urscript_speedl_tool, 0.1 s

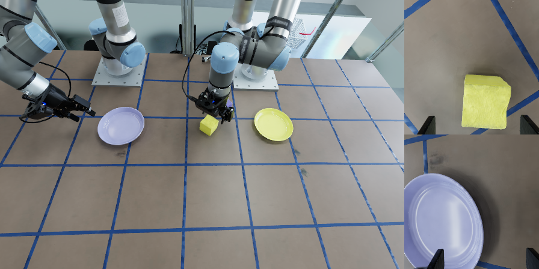R -434 622 427, 43 90 1, -90 43 -2, 87. L 84 609 440, -1 100 1, -84 -1 54, 87. Camera 708, 5 86 50, 100 -6 0

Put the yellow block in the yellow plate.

speedl(in_tool([0.000, 0.000, 0.000, 0.00, 0.00, 0.00]), a=5) # right
rq_move(0) # right
speedl(in_tool([-0.005, -0.004, 0.000, 0.00, 0.00, 0.00]), a=5) # left
rq_move(1) # left
